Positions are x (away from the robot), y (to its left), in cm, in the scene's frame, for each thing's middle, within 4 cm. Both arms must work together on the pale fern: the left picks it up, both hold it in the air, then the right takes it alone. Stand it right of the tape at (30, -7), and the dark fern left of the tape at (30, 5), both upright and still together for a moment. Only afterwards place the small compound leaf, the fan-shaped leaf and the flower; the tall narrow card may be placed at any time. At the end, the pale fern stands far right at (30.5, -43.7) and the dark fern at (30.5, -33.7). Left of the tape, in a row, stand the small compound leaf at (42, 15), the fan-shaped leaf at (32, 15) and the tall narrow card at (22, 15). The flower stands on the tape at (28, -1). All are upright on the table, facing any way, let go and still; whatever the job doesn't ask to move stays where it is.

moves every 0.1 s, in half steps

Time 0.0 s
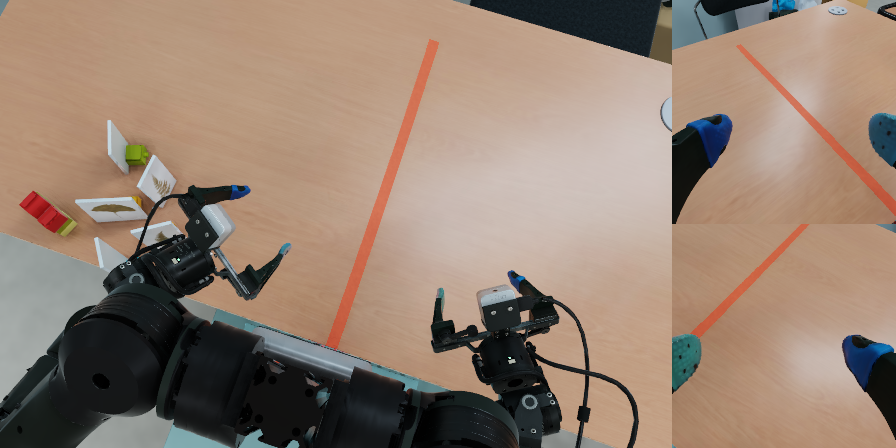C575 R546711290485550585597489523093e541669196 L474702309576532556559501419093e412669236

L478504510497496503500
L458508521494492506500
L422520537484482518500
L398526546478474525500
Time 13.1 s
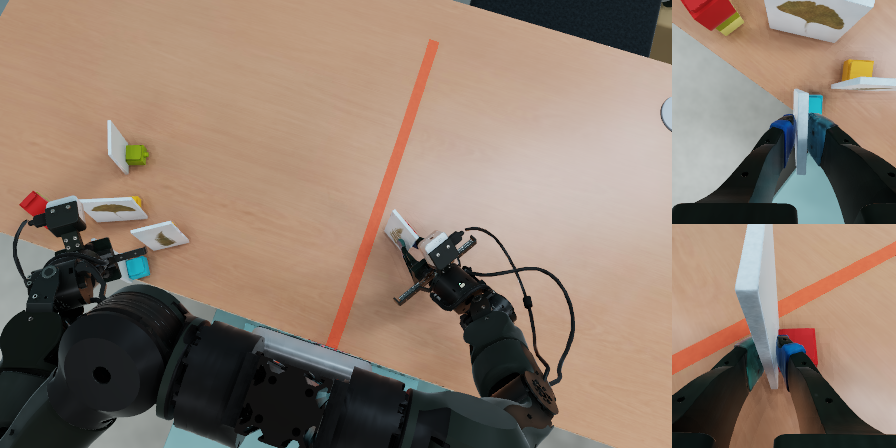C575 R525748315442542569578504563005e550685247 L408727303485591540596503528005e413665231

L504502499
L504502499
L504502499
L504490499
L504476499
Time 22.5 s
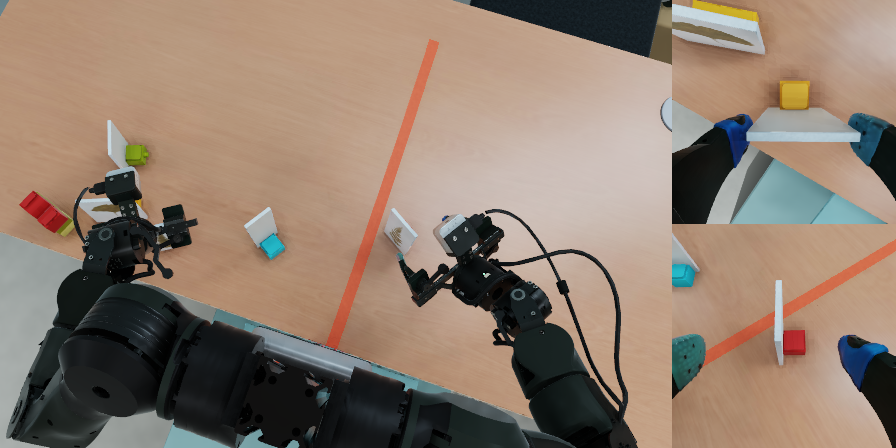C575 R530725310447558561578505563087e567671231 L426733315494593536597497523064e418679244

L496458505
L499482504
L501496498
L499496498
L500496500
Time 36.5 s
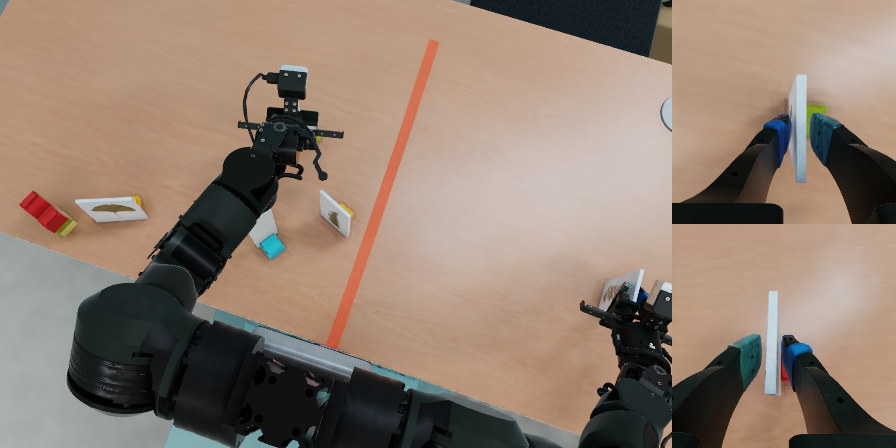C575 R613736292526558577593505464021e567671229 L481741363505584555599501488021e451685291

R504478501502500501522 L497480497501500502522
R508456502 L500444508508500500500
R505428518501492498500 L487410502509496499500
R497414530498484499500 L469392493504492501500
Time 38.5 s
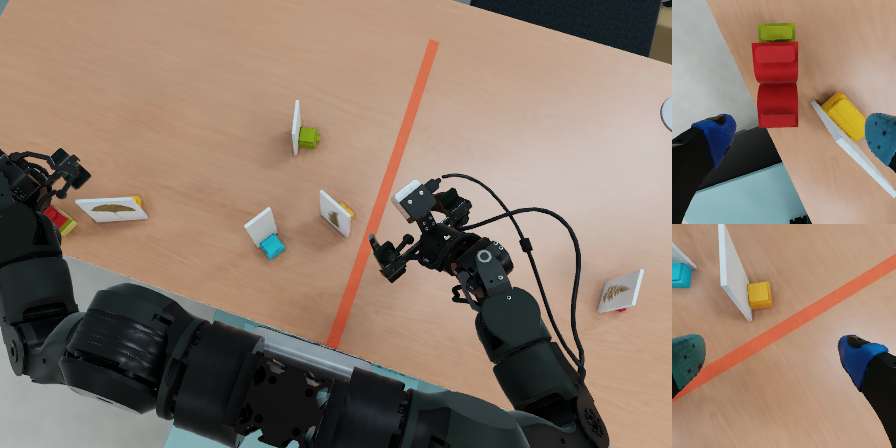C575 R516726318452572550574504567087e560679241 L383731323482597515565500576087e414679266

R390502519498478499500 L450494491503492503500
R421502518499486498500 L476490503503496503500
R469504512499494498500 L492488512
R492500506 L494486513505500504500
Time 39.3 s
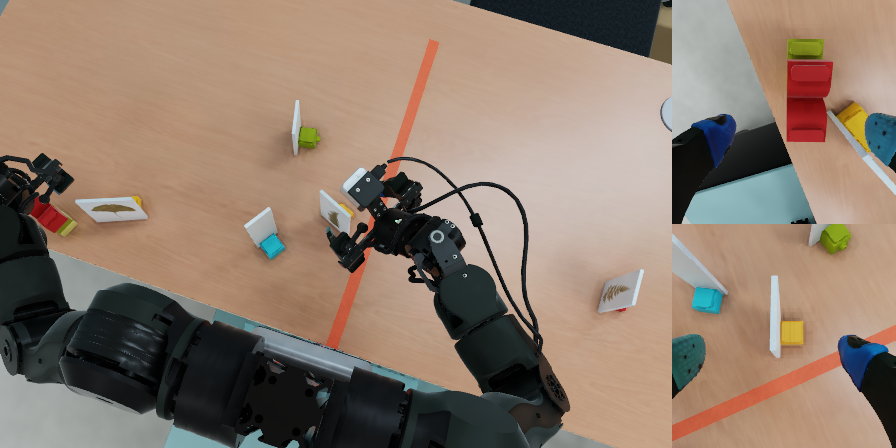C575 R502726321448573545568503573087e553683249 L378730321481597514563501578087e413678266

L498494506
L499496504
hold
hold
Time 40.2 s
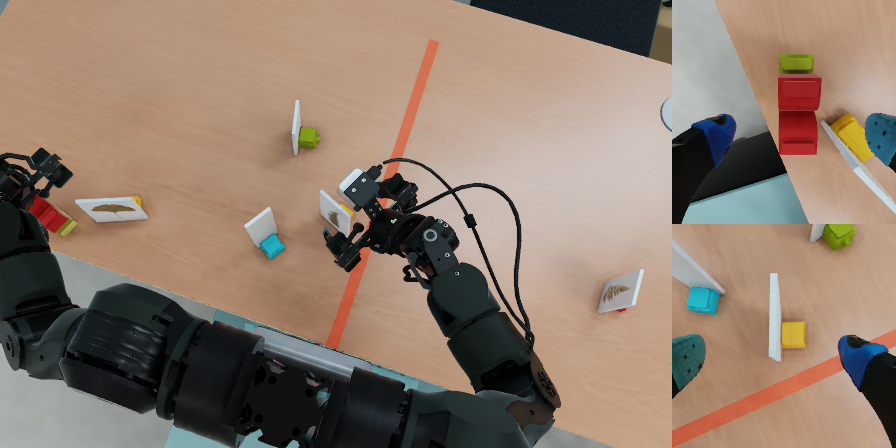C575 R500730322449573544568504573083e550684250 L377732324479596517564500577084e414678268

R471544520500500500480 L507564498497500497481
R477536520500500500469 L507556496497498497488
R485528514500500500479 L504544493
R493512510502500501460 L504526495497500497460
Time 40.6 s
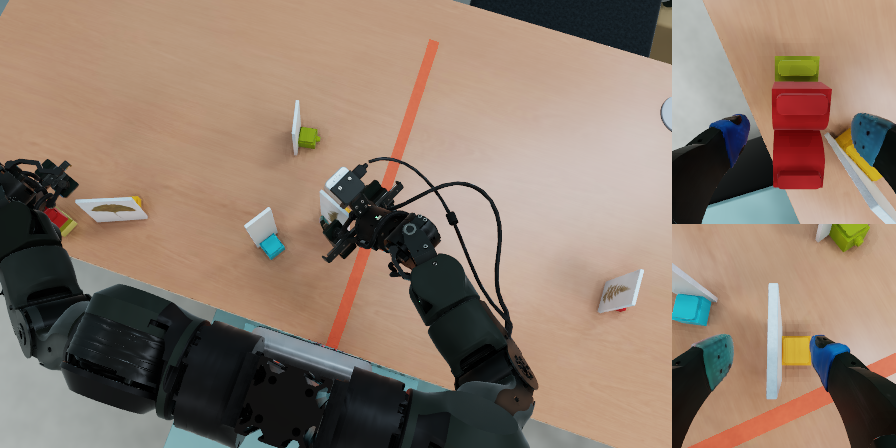C575 R496737325449573544568504573043e545686254 L378740325480596517563499577062e416680271

R498504506500500500460 L506516494497500497460
R499498504502500501463 L504508495498500499460
R499496504502500501482 L504506495498500499464
R499496502502500501495 L504506495498500499469
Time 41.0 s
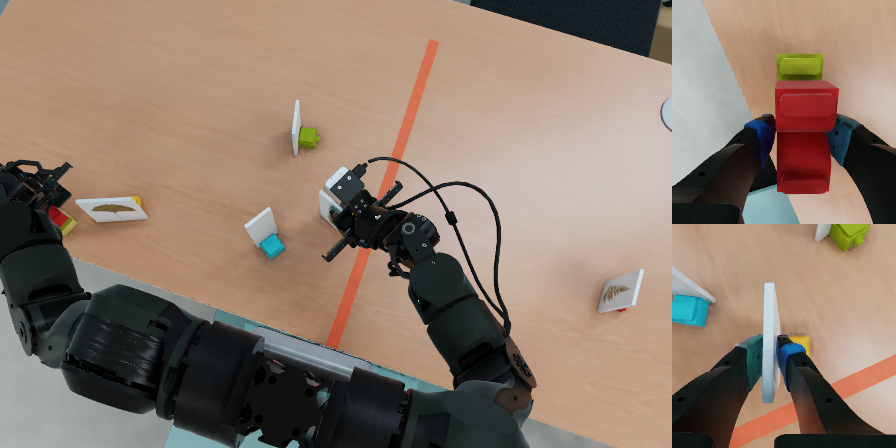C575 R496738325449573544568504573005e545686255 L378741325480597517563499577032e416680271

R499498502500500500495 L504506495498500499469
R498498501500500500495 L504506495498500499469
R499486502 L504492495
R500474500 L505480497
R499456502 L501460498
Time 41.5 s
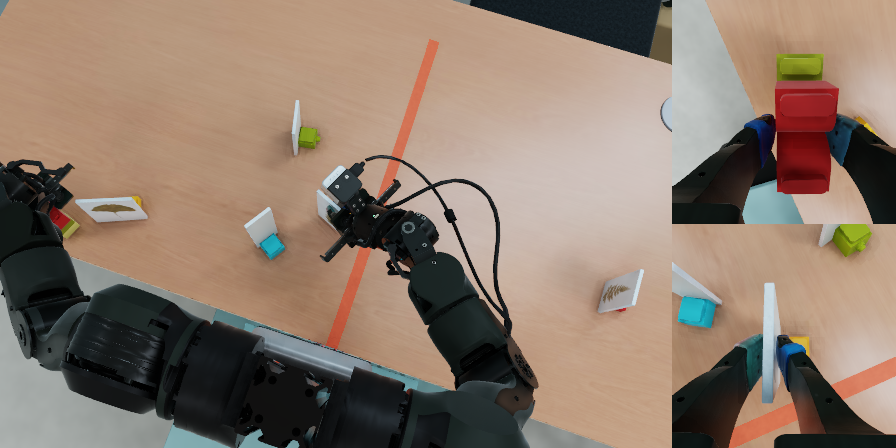C575 R496735325448574543568504574005e545685254 L379740324482597515564500577032e416680270

R503444503 L497442503
R501460504 L491456503
R501482504 L489476507
L496494501
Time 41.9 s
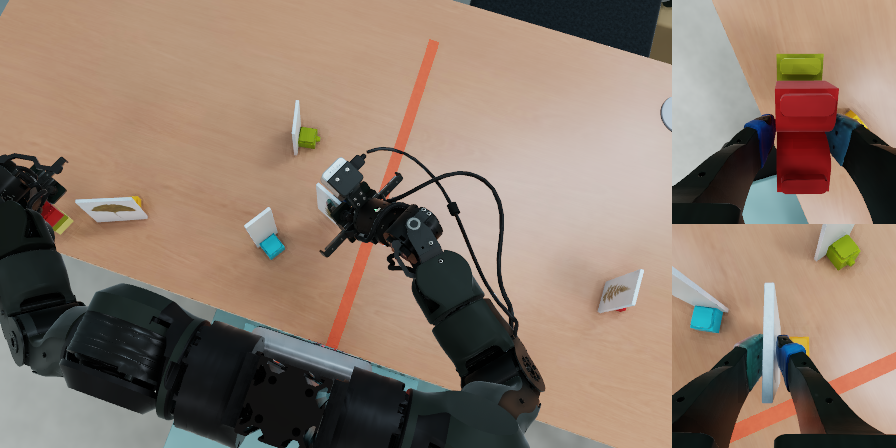C575 R496728325448573544568503574005e547685254 L379734324481597515564501577032e414679268

L496494499
L496494499
L496494501
L497494503
L498496501
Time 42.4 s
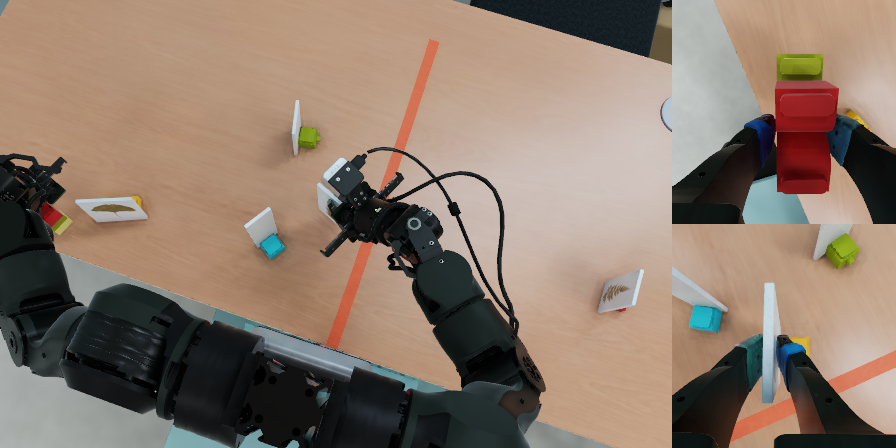C575 R496728325448573544568503573005e547685254 L379734324481597515564501577032e414679268

hold
hold
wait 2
R511480499 L503470497500502500490
R522458496500504500495 L504442493500506500490
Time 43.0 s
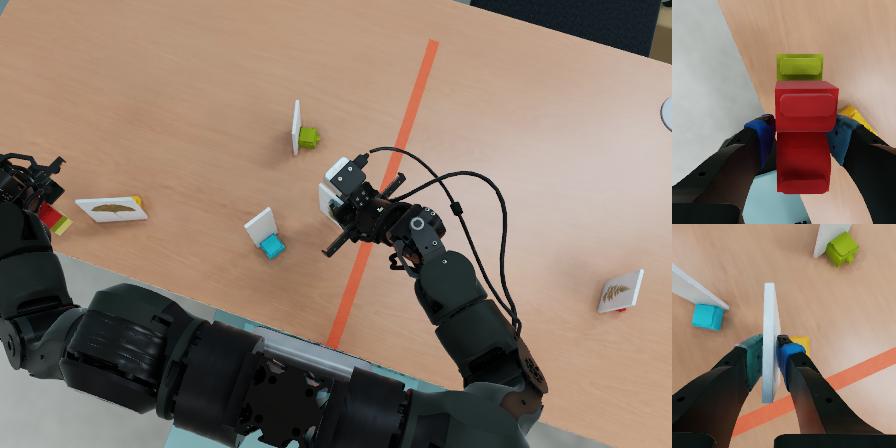C575 R497726325449574544568504573005e549684252 L379730323482597515564500577032e413678266

R566452491502516499495 L523414480501524502490
R599456482504526501496 L548404460501538502490
R630480473501536498495 L585428448501554502490
R632490471500540500496 L612458446501564502490e491470405
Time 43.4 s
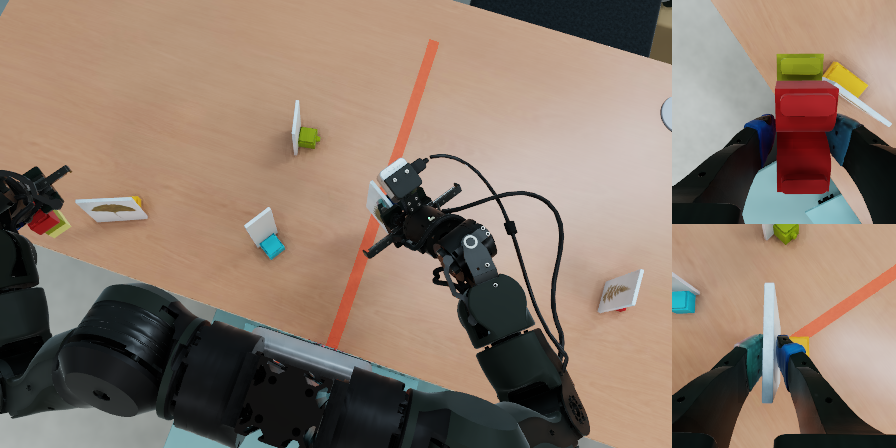C575 R518719321459573554582503558005e558680242 L391714316486597521583500556032e410675254

R631500469500546500495 L628488464498570499490e489464428
R635506468500550500496 L622502483499572504490
R633514463500550500496e513478431 L627512509500572500490
R635518462501552498496e504482439 L628518520499570498490e474474532
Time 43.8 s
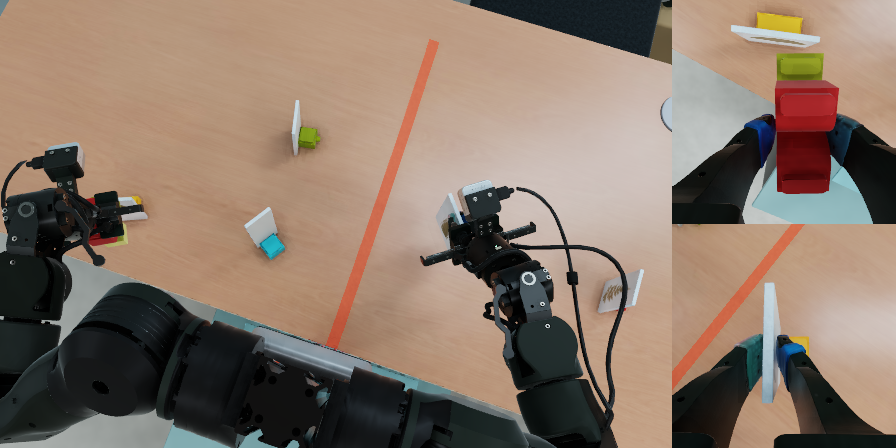C575 R545720316480573566596503527005e563675229 L415714313497597524599500511032e408670248

R632524457498552499495 L624518538500572500490e463468566
R635528453498550499496 L623518544501572502490
R634532451498546499495 L630522548500570500490
R631536446498544499495 L634524553501568498490
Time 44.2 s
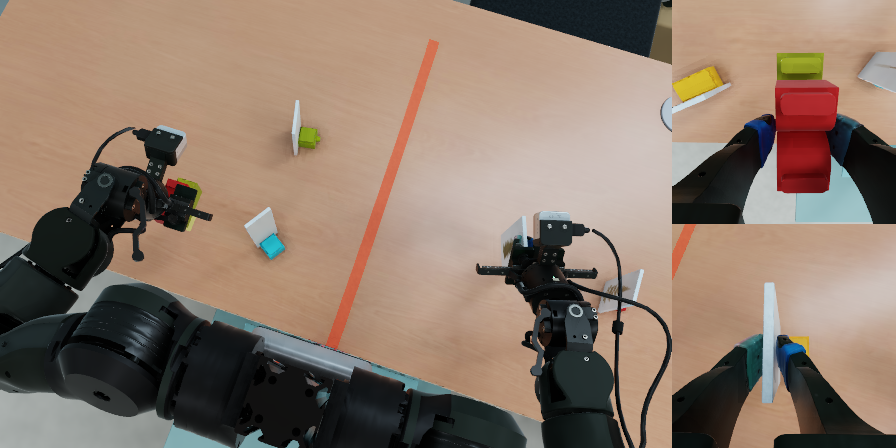C575 R571725307502572569600504494005e564672221 L441718321510597522593499463032e405668265

R613544451498536499495 L633526557502562499490
R595548456498528499495 L638526556502558499490e572548606
R561548471498516501495 L649528545501554498490e588546596
R536544479498506501495 L645528540500550500490
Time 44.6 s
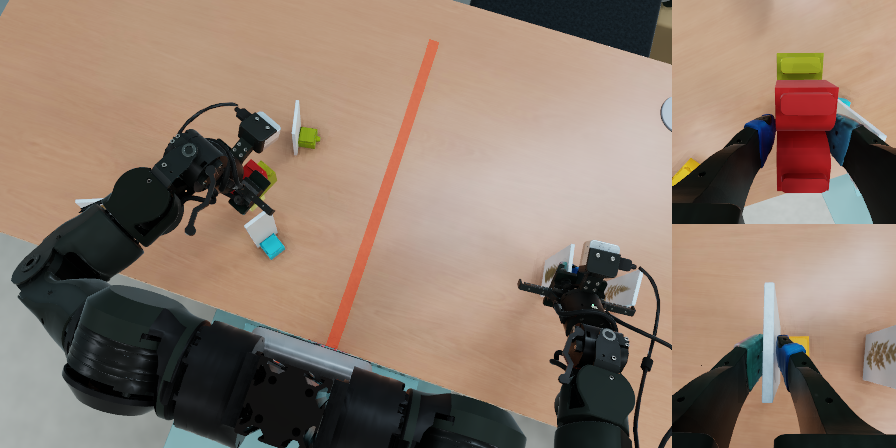C575 R588733300513573567597504477005e563672220 L468723330518597518571500430032e419676283

R514532494 L645530517498544499490
R507528496 L644530500500540500490
R500516500 L639532469500528500490
R500508500 L635534449500516500490
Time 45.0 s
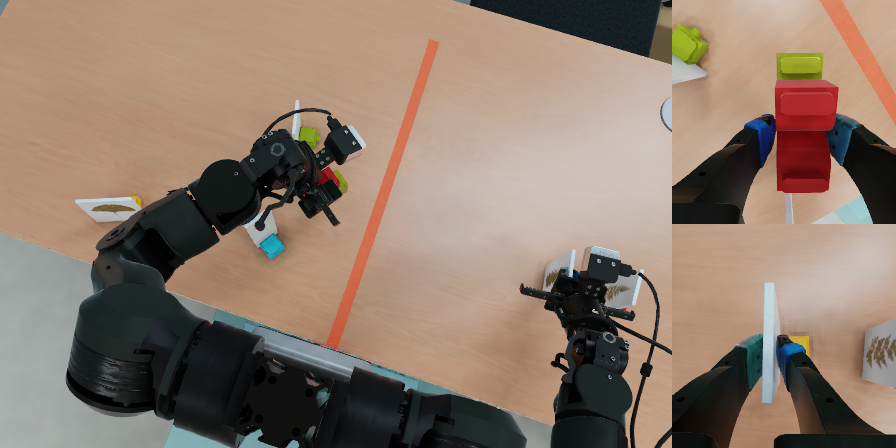C575 R589737299513574566597504477005e562674222 L495729328522597514553500415032e438682291

L614540434498508499490
L594542430e564516490
L559544449e541510489
R496502501 L534544462
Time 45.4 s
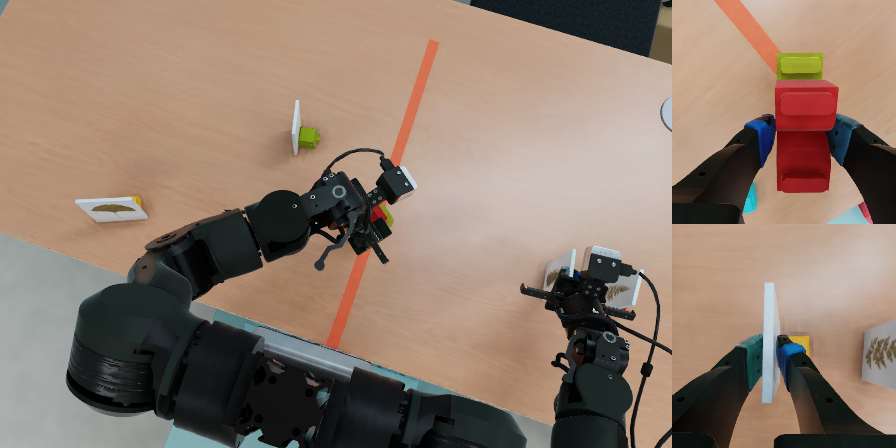C575 R589737299513573567597504477005e562674222 L511737317523597512551499414032e449686289

L514536481
L508530488
L506518494
L506508495
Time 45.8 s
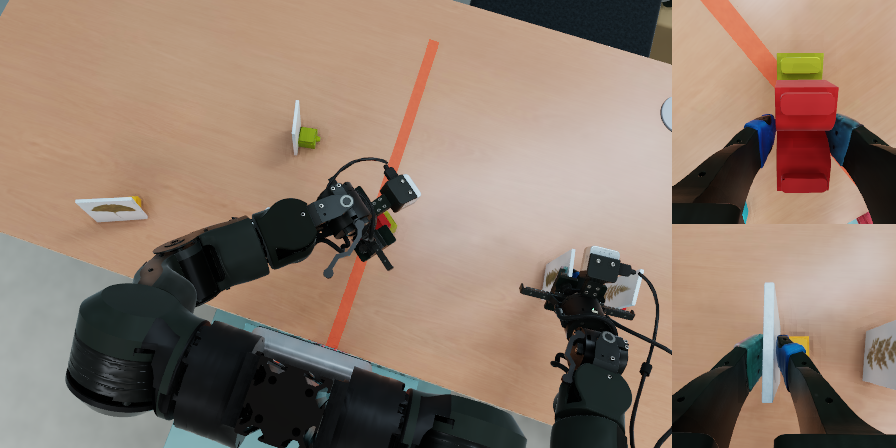C575 R589737299513573567597504477005e562674222 L512740316523596513552499414032e451687288

L501508496
L501508496
L499508496
L499508496
L499508496
L499506496
L499506496
L499506496
L499506496
L499506496
L499506496
R502498501500500500530 L499506496499500502530
R500498500500500500530 L499506496499500502530
R499480491500502500522 L497482495499500502525
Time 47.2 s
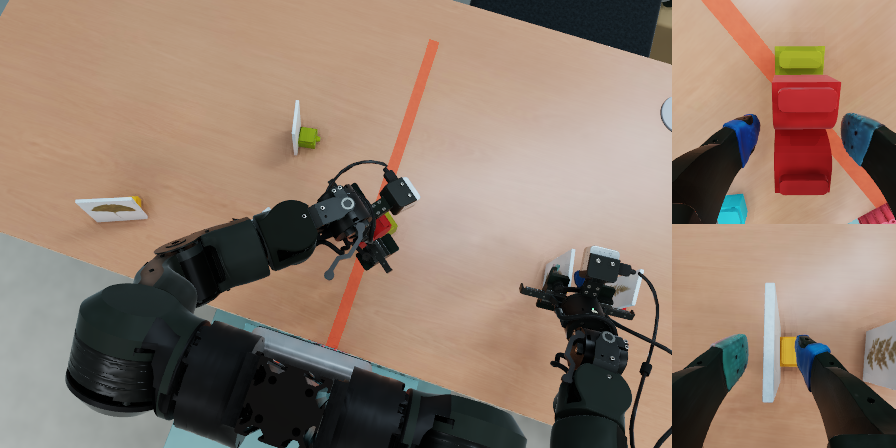C575 R589737299513573567597504477031e563673221 L511742315521597512552499414057e450687288

R498462480 L500452500501498498506
R497434461 L489420507506486494500
R492416450 L473400515509472490500
R489422453 L450412527513464485500
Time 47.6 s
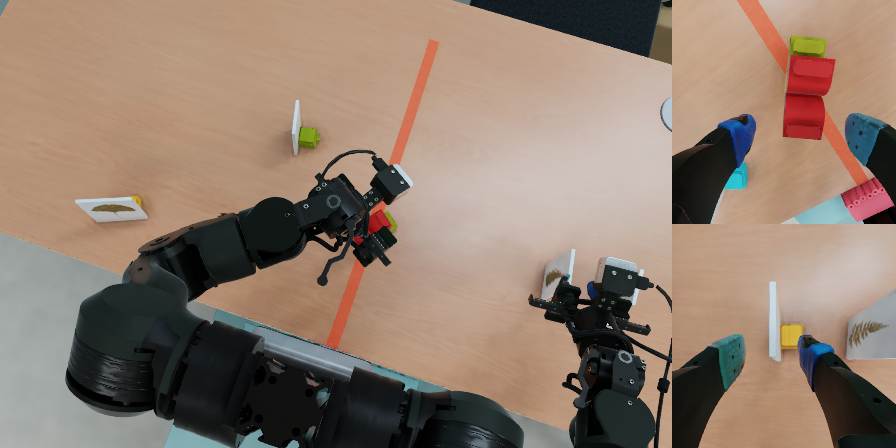C575 R588724292514573567597504476033e566663212 L508728316523596518562500421060e444686288

R488436463 L428436530513462483500e420486496
R492468479 L395466541517452486500e403486475
R496488493 L387476549524446484500
L385482542523442486500
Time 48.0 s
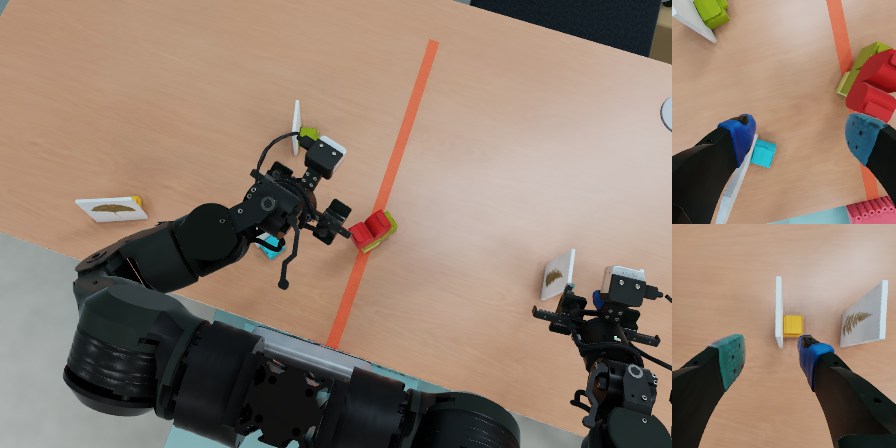C575 R587718288513573567597504477033e567655208 L488722324522590537585501448060e428684282

L384480538522440488500
L384480532521438494511e463502422
L380484524516436496511e484512416
L383494508507434496514
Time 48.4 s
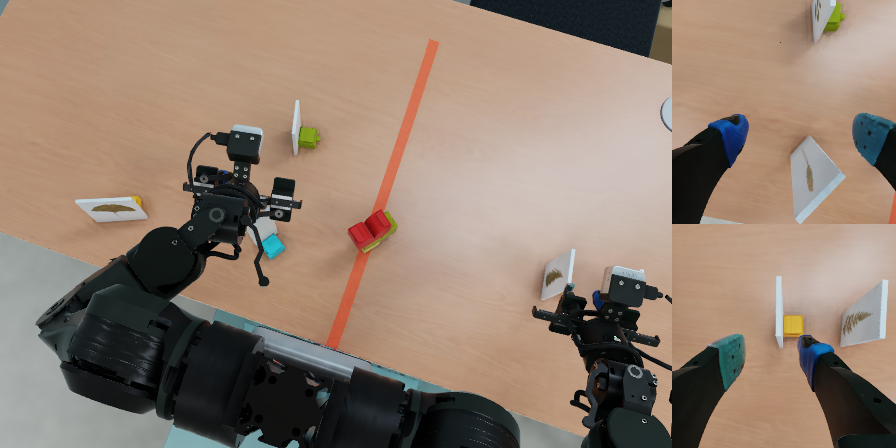C575 R587718288513573567597504477033e567655208 L464720330504584554599503489072e421684268

L379500505502434499509
L378510494496434499512
L374518489492434498508
L368528479487434496508
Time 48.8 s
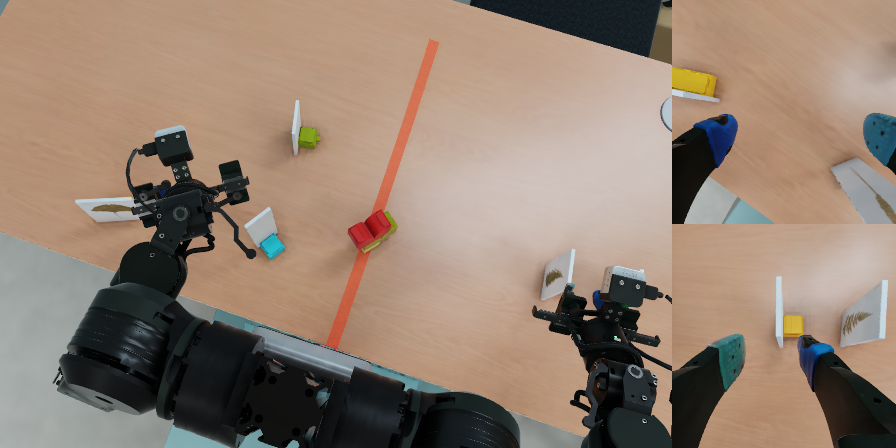C575 R587718288513573567597504477033e567655208 L440723330481585548595502532086e426687257

L365530478487434494500e532514483
L364528480489440495500
L366526480491446495500
L390514490495462496500
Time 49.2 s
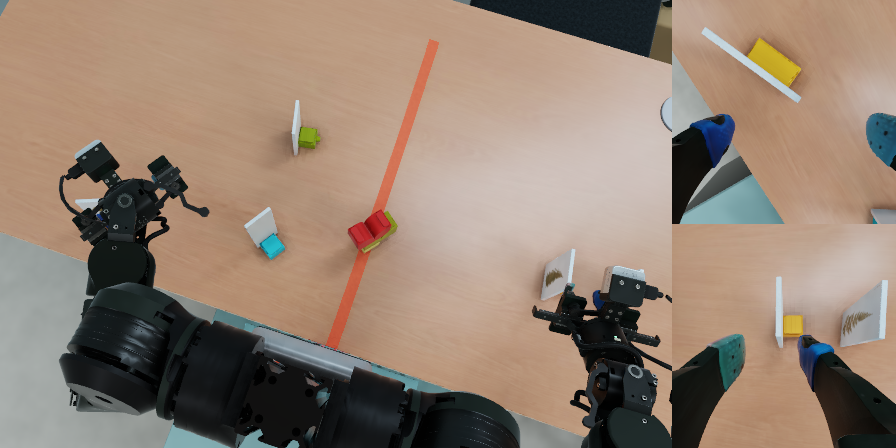C575 R587718288513573567597504477033e567655208 L415729325469590531575504566089e429689255

L411500502500474500500e518510522
L455494509504488501500e524512518
L490496505503492497500
L505498504
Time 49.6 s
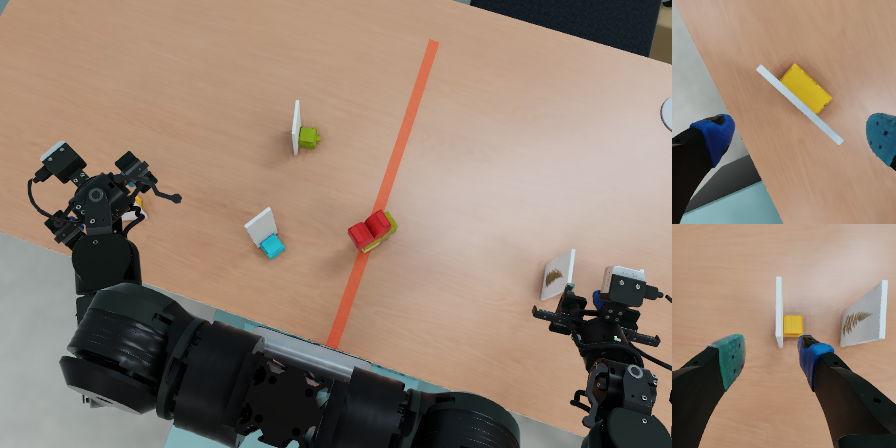C575 R587718288513573567597504477033e567655208 L406729325465589528570505571089e431690257

L503496505
L503496505
L503496505
L501498502
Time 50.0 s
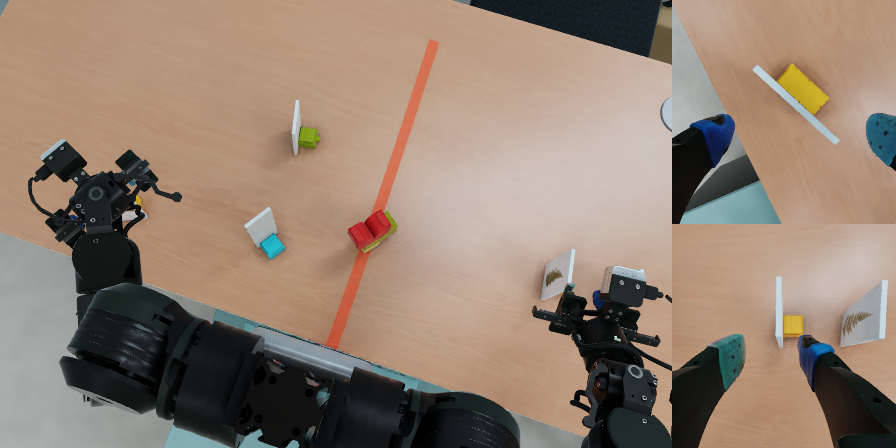C575 R587718288513573567597504477033e567655208 L406729326465589529570504571089e431690257

hold
hold
L498510501
L495522503
L491538501
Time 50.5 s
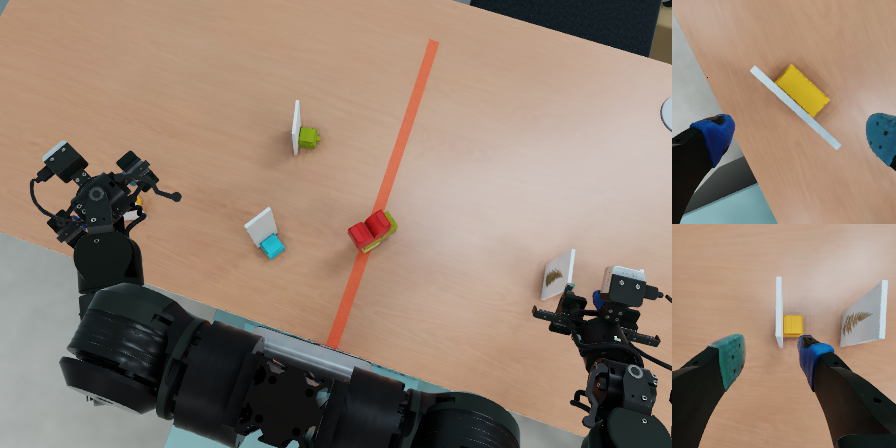C575 R587718288513573567597504477033e567655208 L406732326465589529570504572089e432690258

L489546503e540514514
L489542503e542514519
L494536506
L493518504500498500460
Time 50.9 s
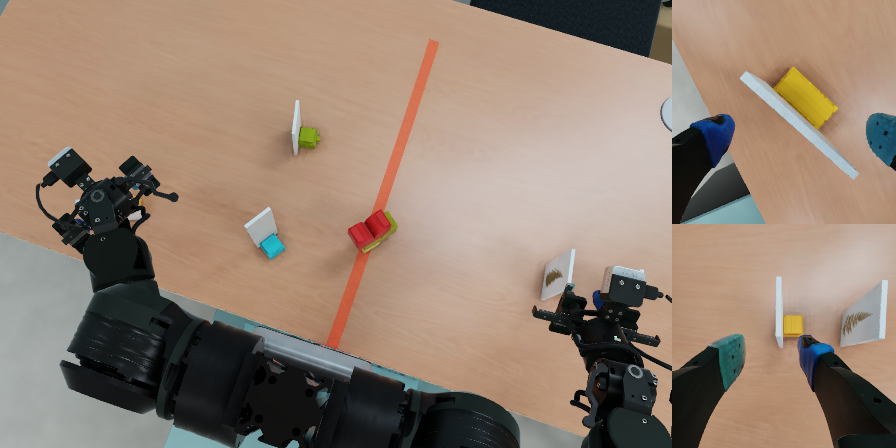C575 R587718288513573567597504477033e567655208 L404739327466590529570504572083e438692261

L496506501500500500460
L498500501502500501460
L498500501502500501460
L498500499500500500460
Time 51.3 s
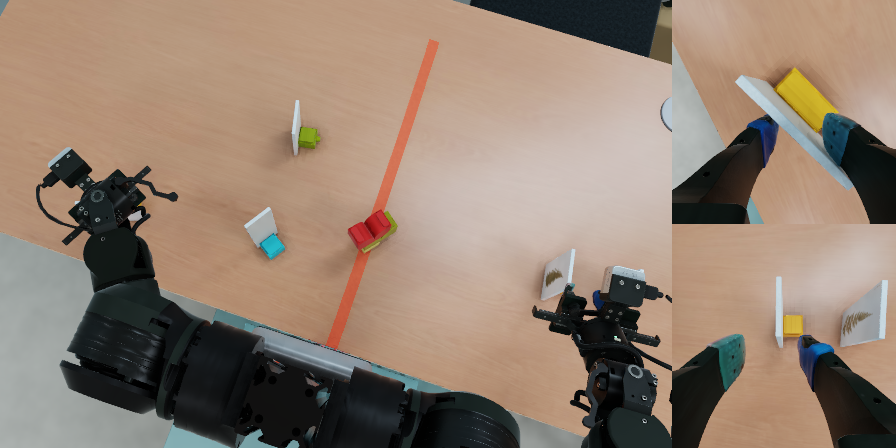C575 R587718288513573567597504477033e567655208 L404739327466589529569504572020e438692261

L498500499500500500471
L498500499500500500490
hold
hold
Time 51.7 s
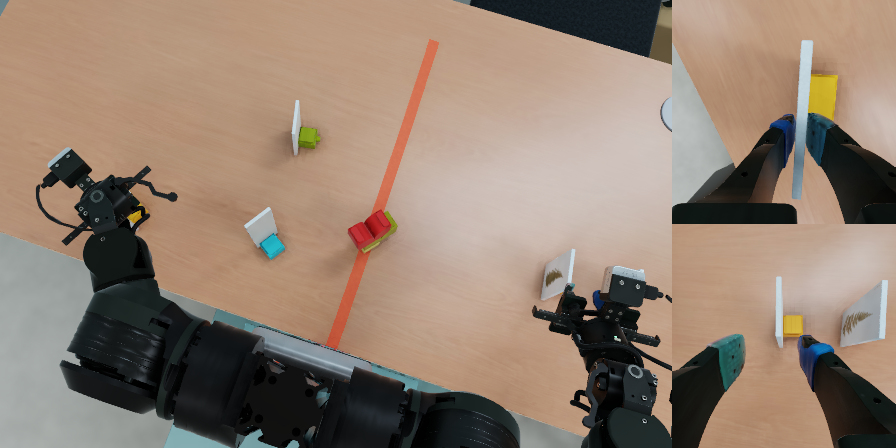C575 R587718288513573567597504477033e567655208 L404739327466590529569503572005e438692261

hold
L498488499
L498476499
L498454501
L495440503e505502504
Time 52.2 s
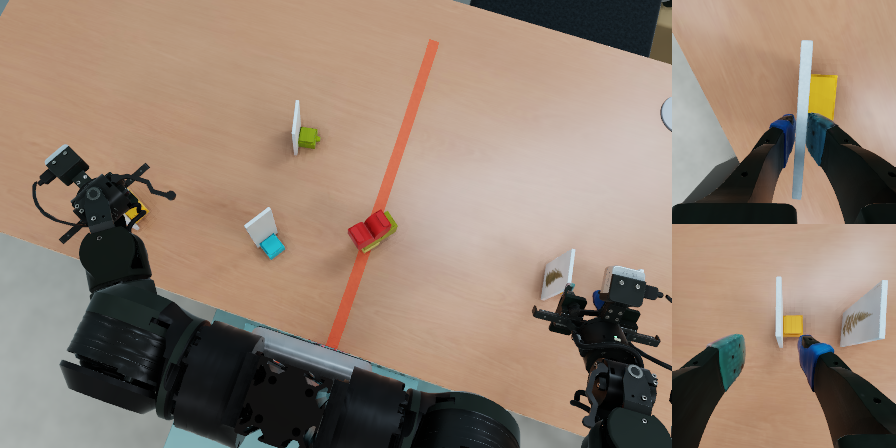C575 R587718288513573567597504477033e567655208 L404735326467590527570504572005e437692261

L494458505e509502505
L502482507
L506498502
L504498501
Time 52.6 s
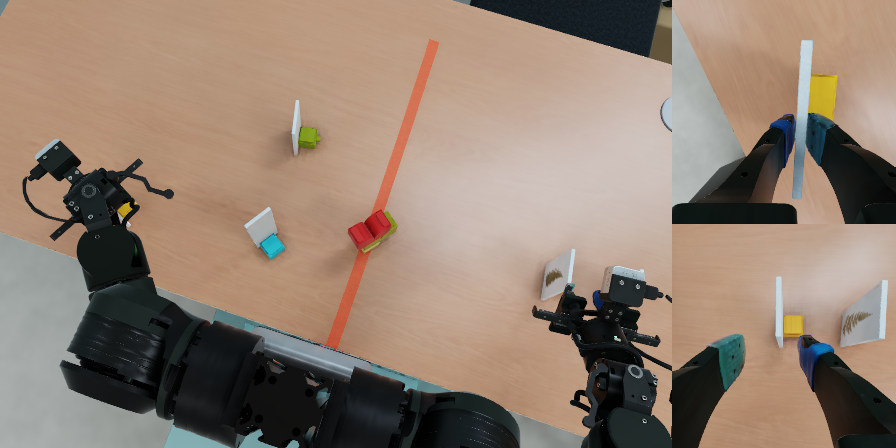C575 R587718288513573567597504477033e567655208 L403731327466590528569504572005e438692261

L504498501
L504498501
hold
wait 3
L513484504500504500496
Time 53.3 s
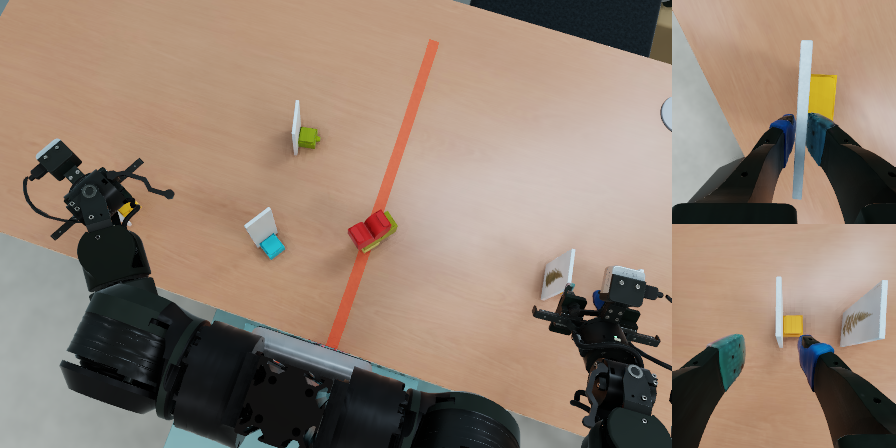C575 R587718288513573567597504477033e567655208 L404731327466590528570504572005e438692261

L525466508500508500496
L564468522501528502496
L599480530503546503496
L622494533502560501496e517504491
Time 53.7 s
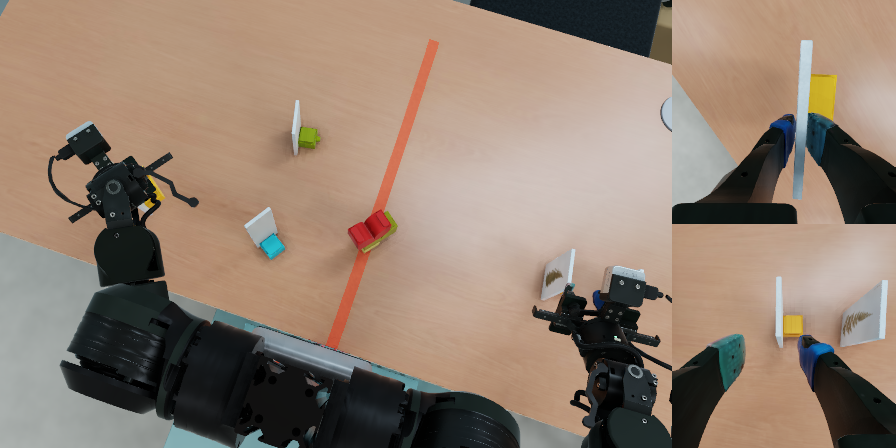C575 R587718288513573567597504477033e567655208 L418725331473589536583503555005e439692261

L620502530499564502496e507502496
L612502532499566502496
L607500533502568501496
L603500531502566501496
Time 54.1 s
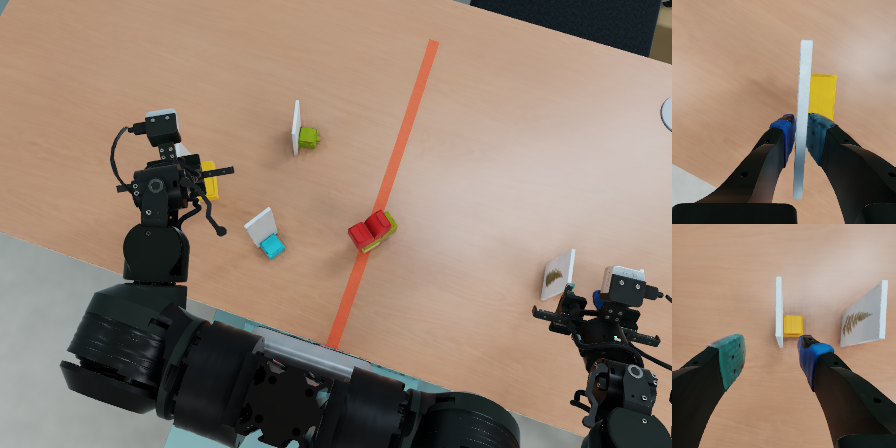C575 R587718288513573567597504477033e567655208 L441726336492589544599503512005e440692261

L604502530501566502496
L613512520499566502496
L618520511499566502496
L606536501499556502496
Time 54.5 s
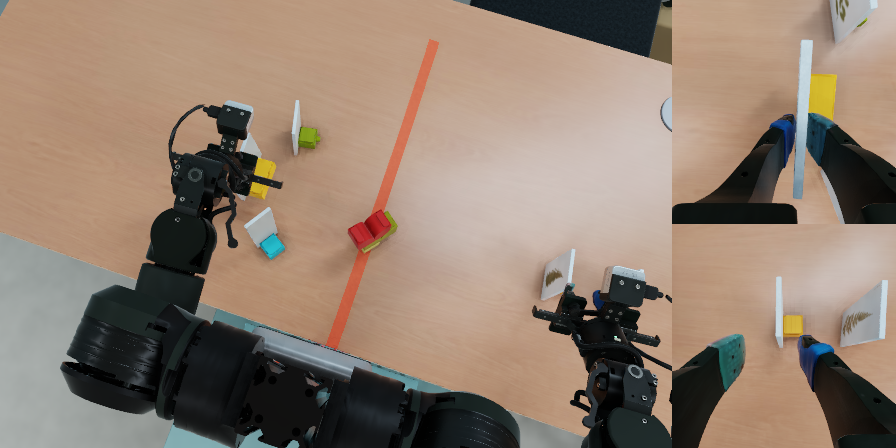C575 R587718288513573567597504477033e567655208 L463728340512589544595503468005e441692266

L591548496500544500496
L559552491498526501496
L533548493498514501496
L511538497499506502496e496498507
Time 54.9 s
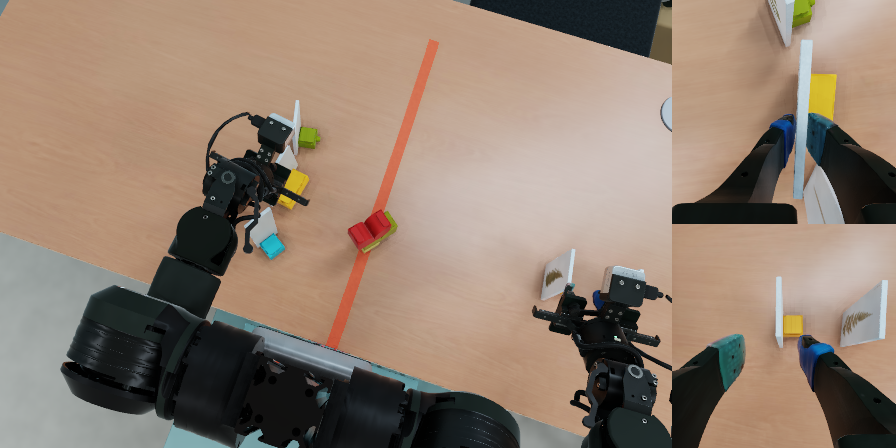C575 R587718288513573567597504477033e567655208 L474737338519589541588503452005e443692268

L505530497e492498506
L498516499
L495508503
L496506501
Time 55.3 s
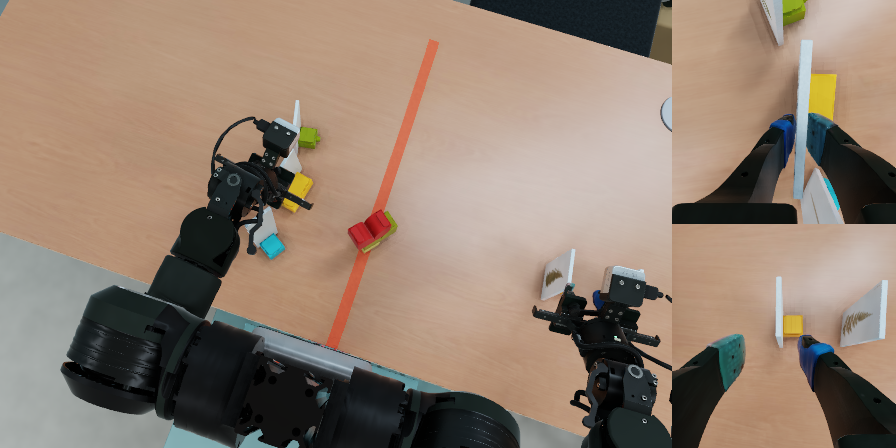C575 R587718288513573567597504477033e567655208 L475739338520589541587503451005e442692268

L496506501
L496506499
L496506499
L496504499
L496504499
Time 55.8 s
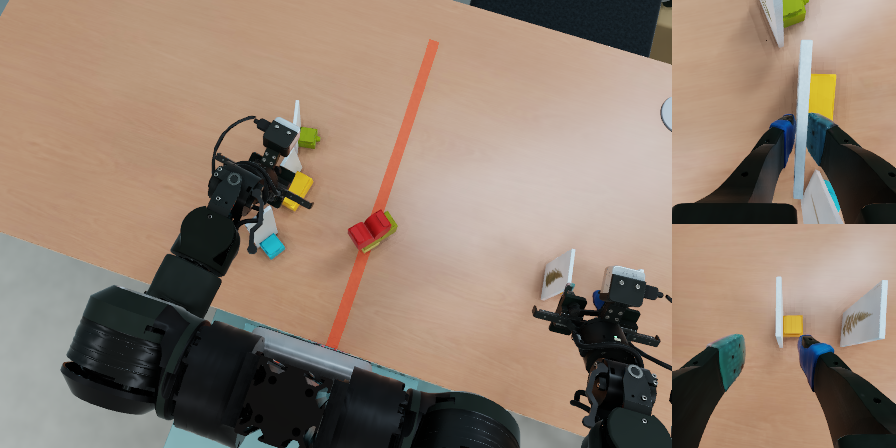C575 R587718288513573567597504477033e567655208 L475739339520589541587503451005e442692269

L496504499
L499504498
L497502497
L499502498
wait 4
L499502498498500499530
L499500498498500499530
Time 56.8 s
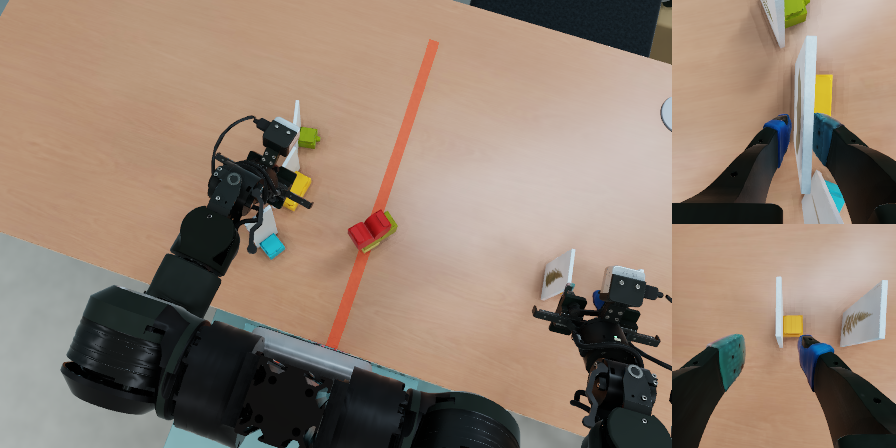C575 R587718288513573567597504477033e567655208 L475739339520589541587503451021e442692269

L499480498498500499522
L500460500
L505418506
L509384513507500496500
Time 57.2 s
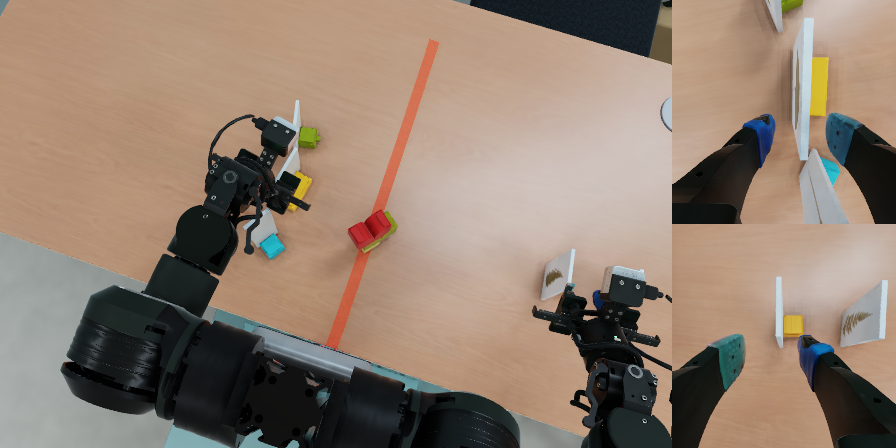C575 R587718288513573567597504477033e567655208 L474732336517592536587503451034e441692269

L509384517510500495500
L511400518510500495500
L509440513507500496500
L509466513508500494500e490496512
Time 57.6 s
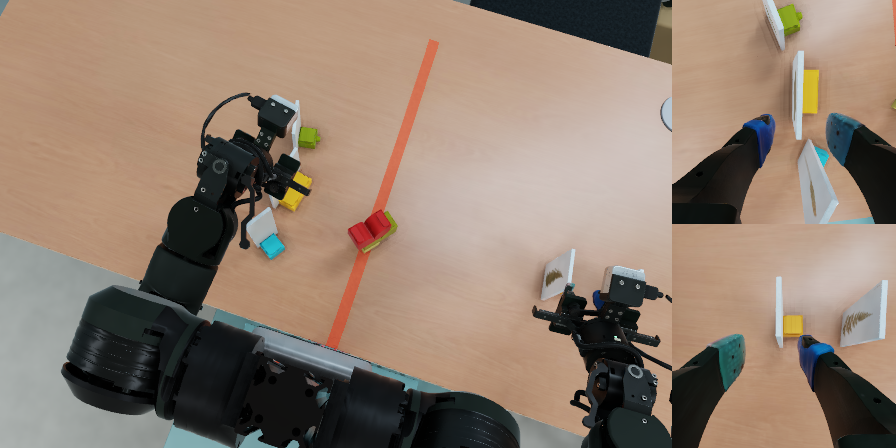C575 R587718288513573567597504477033e567655208 L474719337518591538587503451034e441692272

L503482509506500495500e488496507
L503484509507500498500
L510484509507502496500
L510484507506502495500
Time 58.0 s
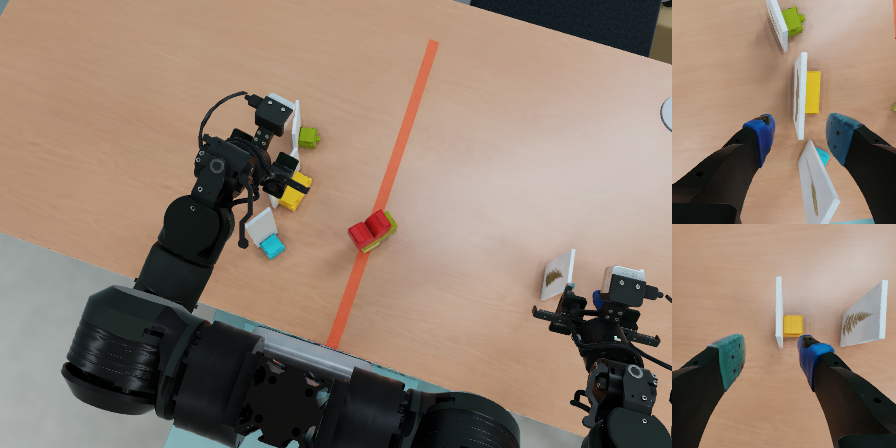C575 R587718288513573567597504477033e567655208 L474718337518590539588503452034e440691273

L506488506
L505492504
L501496502
hold
